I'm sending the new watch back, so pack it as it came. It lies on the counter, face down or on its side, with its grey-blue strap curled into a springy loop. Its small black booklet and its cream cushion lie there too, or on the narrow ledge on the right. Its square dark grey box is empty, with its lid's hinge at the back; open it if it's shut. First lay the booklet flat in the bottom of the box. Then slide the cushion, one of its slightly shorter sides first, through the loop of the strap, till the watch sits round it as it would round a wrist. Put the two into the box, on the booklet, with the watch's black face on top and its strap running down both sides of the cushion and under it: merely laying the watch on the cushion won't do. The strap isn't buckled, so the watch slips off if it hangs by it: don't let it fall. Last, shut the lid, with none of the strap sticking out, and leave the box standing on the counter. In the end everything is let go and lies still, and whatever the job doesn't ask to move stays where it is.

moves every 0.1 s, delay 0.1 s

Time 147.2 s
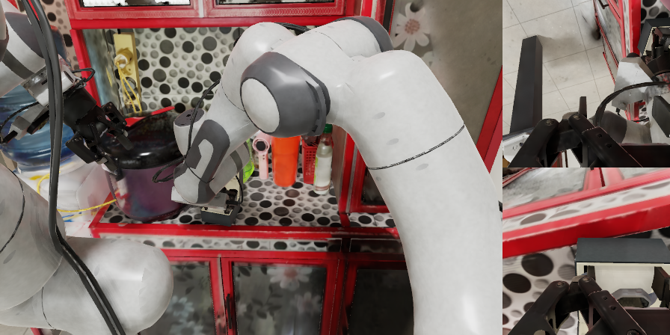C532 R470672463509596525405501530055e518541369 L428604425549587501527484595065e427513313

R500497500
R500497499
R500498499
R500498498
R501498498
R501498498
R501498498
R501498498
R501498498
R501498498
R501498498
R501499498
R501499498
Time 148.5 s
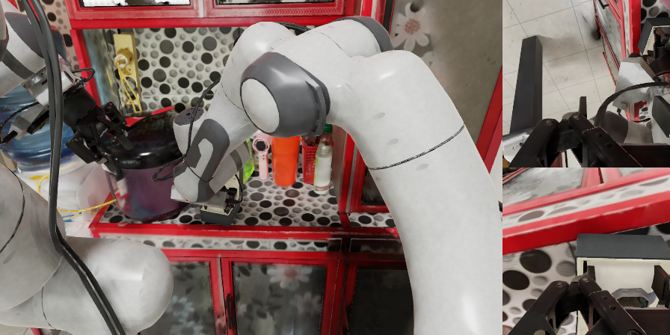C532 R469671464509596526405501530055e518540369 L428604425549587501527484595065e427513313

R502500498
R502500498
R502501498
R502501498
R502501498
R501500498499500500514
R501500498499500500508
R501501499499500500508
R501501499499500500507
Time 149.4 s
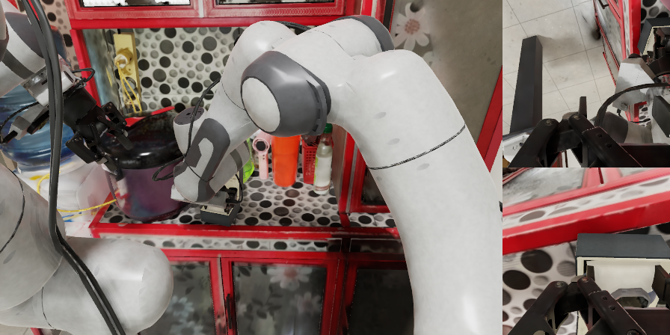C532 R470671464509596526405501530056e518540369 L428604425549587501527484595065e427513313

R500501499499500500507
R500501499499500500507
R500501499499500500507
R500501499499500500507
R500501499499500500507
R500501500500500500507
R500496500500500501506
R500492500500500501506
R500487500500500501506
R499483501500499501506
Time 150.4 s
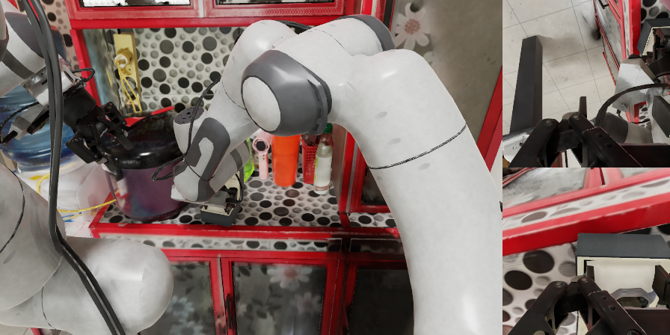C532 R470671463510596525405502530056e519540369 L428604425549587501527484595065e427513313

R499475501500499501506
R498468502500499501505
R499461504
R501458505498499502500
R502457509496499503500
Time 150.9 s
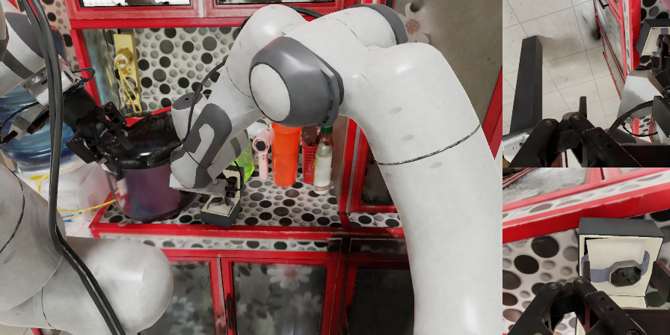C532 R470661463510596524405502530063e522536367 L428604425549587501527484595065e427513313

R503457513495499504500
R502458517494500504500
R500459519494500504500
R496472515495500503500
R493485511498499503500
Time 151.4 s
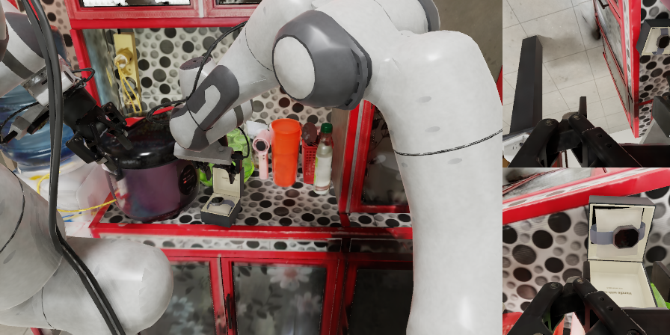C532 R473647466508598518404502530063e528530365 L428604425549587501527484595065e427513313

R492497508
R492503506
R493503506
R493503507
R494503507
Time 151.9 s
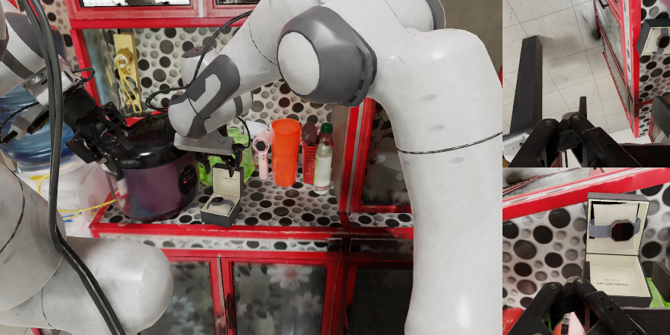C532 R473642467506599516404501529063e530529365 L428604425549587501527484595065e427513313

R495503508
R496503507
R497503506
R498501504
R498500502
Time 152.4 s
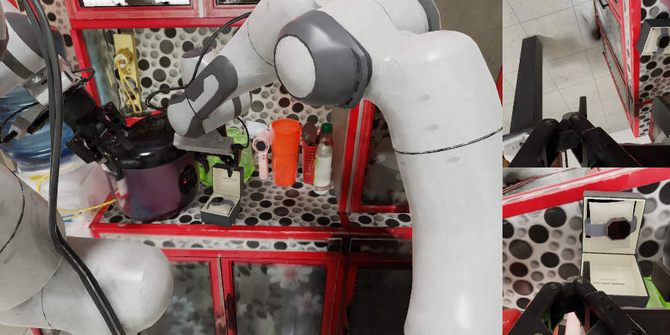C532 R472643468505599516404501529063e529531366 L428604425549587501527484595065e427513313

hold
hold
hold
hold
hold
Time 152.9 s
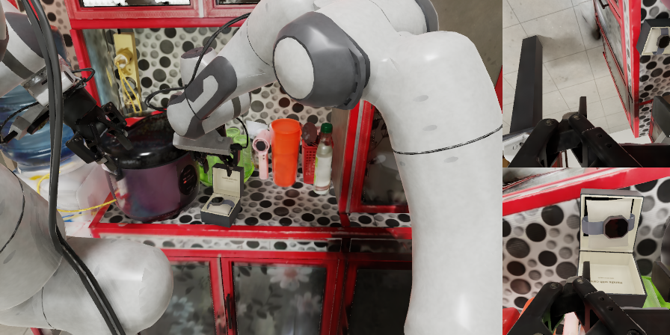C532 R472643469505599516404500529063e529531367 L428604425549587501527484595065e427513313

R504500507500501500484
R507500516500502499484
R510501524501502499472
R512502530501502499482
R512503531501502499469
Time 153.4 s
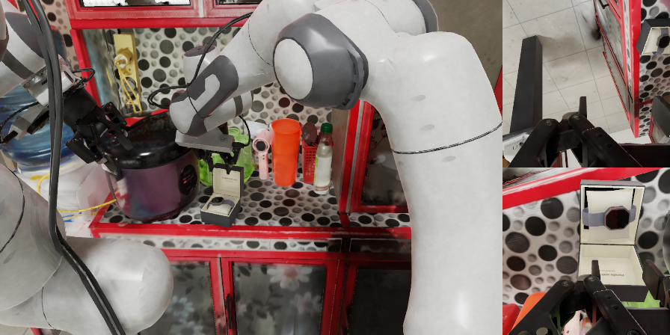C532 R473643473505598517405499530042e529532368 L428604425549587501527484595065e427513313

R511503532501502498478
R510502532501502498472
R509502530501502498482
R508502523500502498484
R507501519499501498493
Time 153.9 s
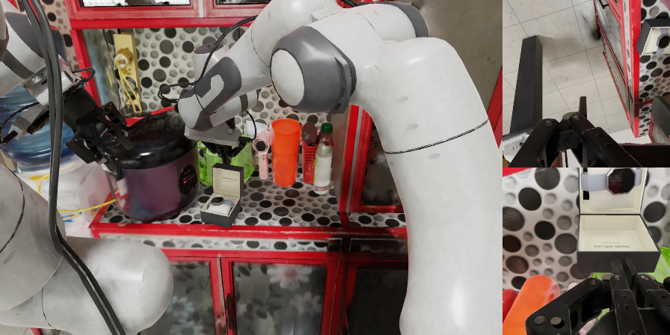C532 R477643483505598520405498532007e528536373 L428604425549587501527484595065e427513313

R507501516
R506500514498500498500
R506500513498501497500
R506500511498501497500
R505500510
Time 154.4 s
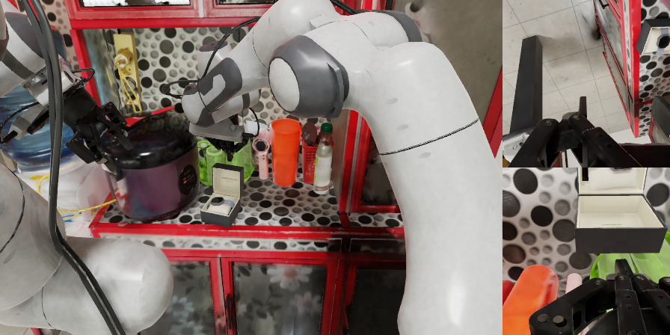C532 R479644489505598520405498533000e528539376 L428604425549587501527484595065e427513313

R505500509
R505500509
R505500506
R504500503
R503500501
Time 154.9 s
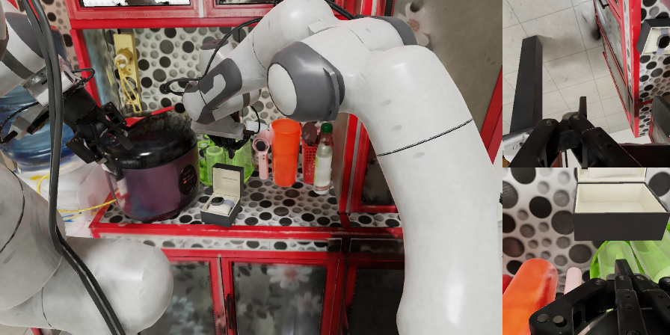C532 R480644493506598520406499533000e528542378 L428604425549587501527484595065e427513313

R502500499
R502500499
R502500499
hold
hold
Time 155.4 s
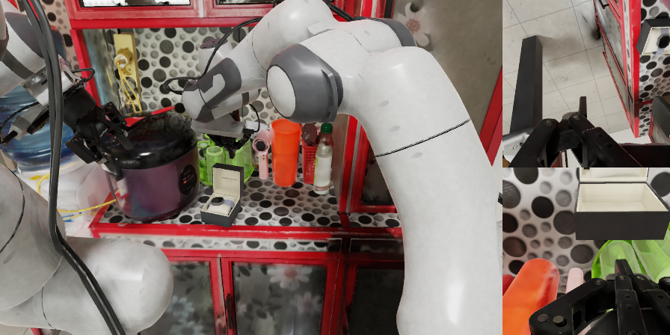C532 R480644493507598519406500533000e528542379 L428604425549587501527484595065e427513313

hold
hold
hold
hold
R500508499
R500517500
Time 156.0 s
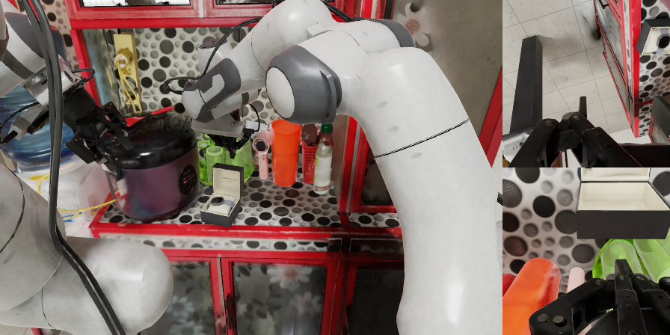C532 R481644493507598519406501533000e527543379 L428604425549587501527484595065e427513313

R501526500
R500531501
R499524503
R499516504
R495506495503500502500
